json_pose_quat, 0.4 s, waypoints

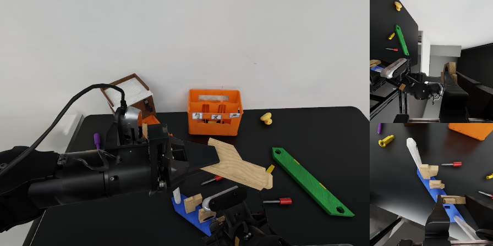R 160 -38 109, 49 19 -85, 35 -93 0, 48. L 166 15 390, 21 -96 -18, 2 -18 98, 13. Camera 27 36 628, 65 3 -76, -1 -100 -4
{"right": {"position": [0.160, -0.038, 0.109], "rotation": [0.050, -0.946, -0.173, -0.271], "gripper": 0.048}, "left": {"position": [0.166, 0.015, 0.390], "rotation": [0.637, 0.763, 0.074, 0.076], "gripper": 0.013}}

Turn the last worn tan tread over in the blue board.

{"right": {"position": [0.159, -0.039, 0.106], "rotation": [0.049, -0.948, -0.172, -0.263], "gripper": 0.042}, "left": {"rotation": [0.638, 0.763, 0.073, 0.076], "gripper": 0.007}}
